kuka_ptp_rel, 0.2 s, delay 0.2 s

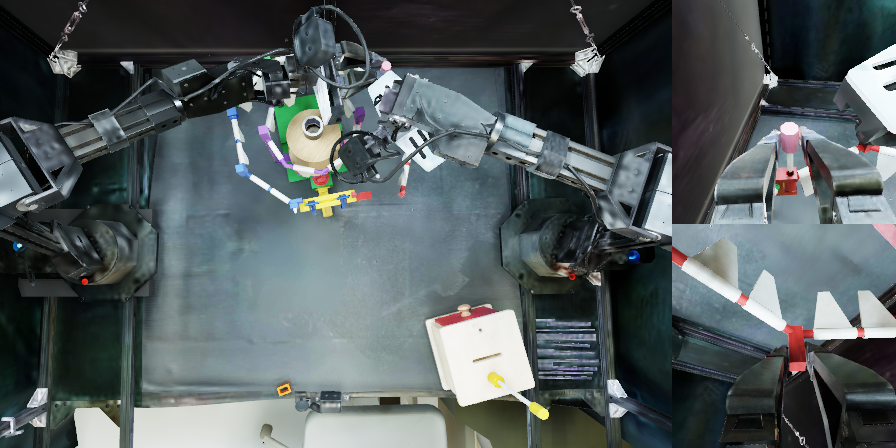R joints -23 10 -10 -13 98 -56, 193 -144 228, 15 -24 -96, 84 54 0, 12. L joints 35 16 6 66 -26 -59, 278 -83 273, 18 -97 -17, -98 -18 0, 13. Camera -20 6 857, 9 -2 -100, -1 -100 2

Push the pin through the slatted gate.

R: GRIP(0.0)
L: PTP_REL {A1 -0.04, A2 0.28, A3 0.67, A4 -1.82, A5 -0.36, A6 2.01}
L: GRIP(0.0)
